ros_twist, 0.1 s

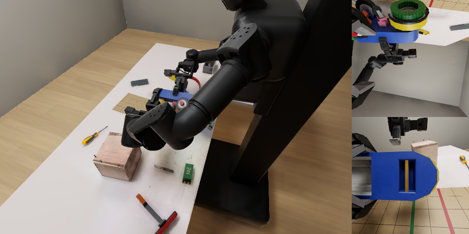R 296 -24 160, 1 84 -54, -13 -53 -84, 80. L 338 95 260, -4 -100 3, 13 2 99, 92. Camera 57 743 851, 21 -65 -73, -95 -31 0

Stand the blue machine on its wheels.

right_twist: {linear: {x: 0.052, y: 0.010, z: -0.031}, angular: {x: -0.72, y: 0.02, z: 0.04}}
right_gripper: {position: 0.040}
left_twist: {linear: {x: -0.003, y: 0.005, z: -0.002}, angular: {x: 0.00, y: 0.00, z: 0.00}}
left_gripper: {position: 0.091}
